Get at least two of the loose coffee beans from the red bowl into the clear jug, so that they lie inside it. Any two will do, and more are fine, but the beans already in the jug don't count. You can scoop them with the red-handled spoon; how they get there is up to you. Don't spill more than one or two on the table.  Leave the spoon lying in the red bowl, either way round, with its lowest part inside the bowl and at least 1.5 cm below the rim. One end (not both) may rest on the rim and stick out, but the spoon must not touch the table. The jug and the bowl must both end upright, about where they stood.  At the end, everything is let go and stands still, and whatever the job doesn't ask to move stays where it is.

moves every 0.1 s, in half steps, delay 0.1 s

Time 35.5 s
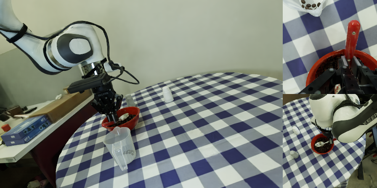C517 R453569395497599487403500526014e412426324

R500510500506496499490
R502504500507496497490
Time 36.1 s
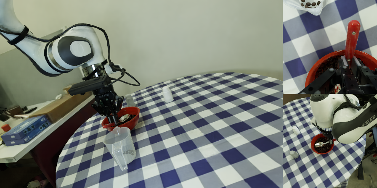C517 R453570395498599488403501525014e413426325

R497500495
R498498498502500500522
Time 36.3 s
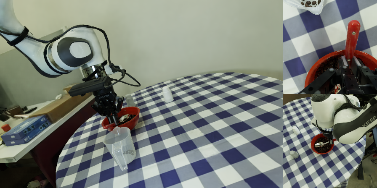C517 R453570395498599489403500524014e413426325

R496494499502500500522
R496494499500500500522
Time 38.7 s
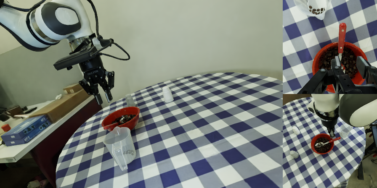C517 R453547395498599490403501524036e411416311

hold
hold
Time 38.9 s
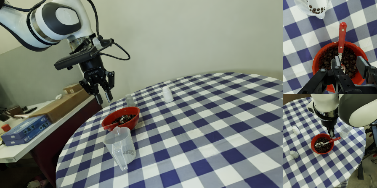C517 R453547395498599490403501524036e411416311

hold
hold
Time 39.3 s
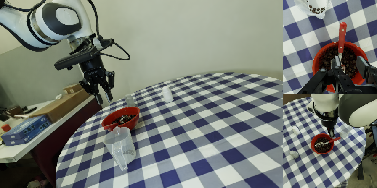C517 R453547395498599490403501524036e411416311

hold
hold
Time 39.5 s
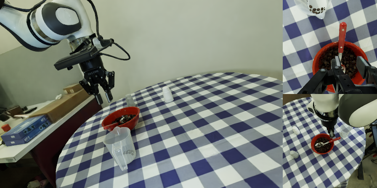C517 R453547395498599490403501524036e411416311

hold
hold
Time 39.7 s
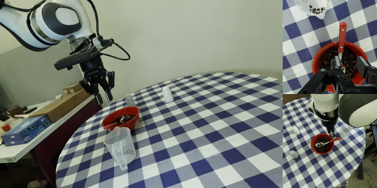C517 R453547395498599490403501524036e411416311

hold
hold
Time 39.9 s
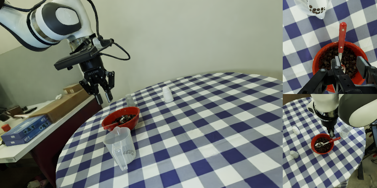C517 R453547395498599490403501524036e411416311

done
